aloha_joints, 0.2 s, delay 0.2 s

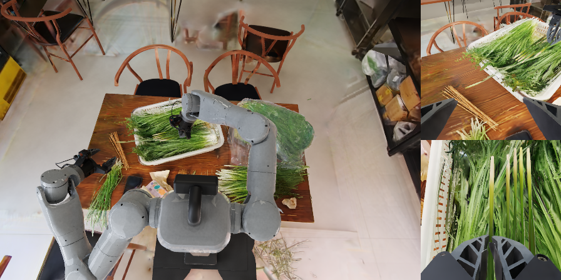R joints -161 87 147 -70 66 22 54, 428 117 160, -11 32 -94, 94 33 0, 6. L joints 139 -60 -168 -128 -28 46 -69, 259 416 252, 76 -28 -59, -37 -93 -3, 79. Camera -148 -41 1213, 47 1 -88, 6 -100 2
[2.434, -1.044, -2.928, -2.238, -0.497, 0.799, -1.201, 1.00, -2.811, 1.520, 2.563, -1.227, 1.157, 0.386, 0.939, 0.07]

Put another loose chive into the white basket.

[2.434, -1.044, -2.928, -2.238, -0.497, 0.799, -1.201, 1.00, -2.853, 1.618, 2.528, -1.100, 1.186, 0.344, 0.958, 0.23]
